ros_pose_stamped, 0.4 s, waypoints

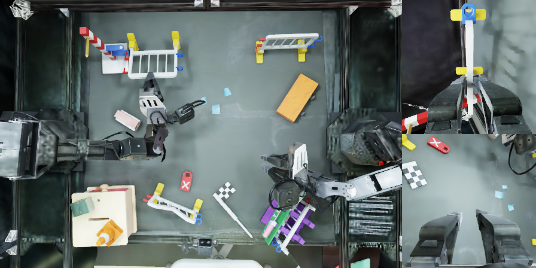R -52 -161 133, 21 70 -68, 91 13 40, 19. L 184 152 97, 94 4 -35, -35 -1 -94, 8. Camera 8 -8 853, 2 3 -100, 0 -100 -3
right_pose: {position: {x: -0.0521, y: -0.1608, z: 0.1329}, orientation: {x: -0.545, y: -0.738, z: -0.375, w: 0.136}}
right_gripper: {position: 0.0191}
left_pose: {position: {x: 0.1838, y: 0.1521, z: 0.0975}, orientation: {x: -0.593, y: 0.569, z: -0.395, w: 0.411}}
left_gripper: {position: 0.0075}

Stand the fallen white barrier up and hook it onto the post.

right_pose: {position: {x: -0.0519, y: -0.1610, z: 0.1326}, orientation: {x: -0.545, y: -0.738, z: -0.374, w: 0.135}}
right_gripper: {position: 0.0197}
left_pose: {position: {x: 0.1946, y: 0.1504, z: 0.1183}, orientation: {x: -0.640, y: 0.598, z: -0.341, w: 0.342}}
left_gripper: {position: 0.0000}
